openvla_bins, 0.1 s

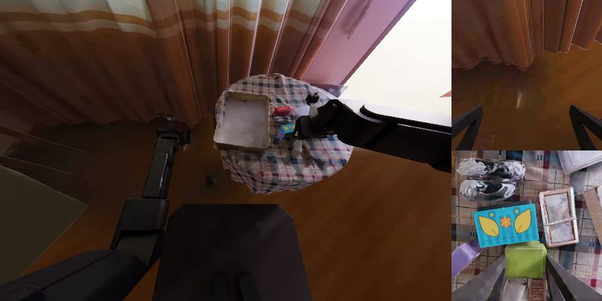R 278 -59 470, -2 21 98, 100 -4 3, 42. L -239 -97 631, -8 -49 87, 99 6 13, 99. Base. Camera 418, 0 -50 -87

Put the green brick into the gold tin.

127 116 113 130 128 128 80 128 128 128 128 128 128 253 128 128 128
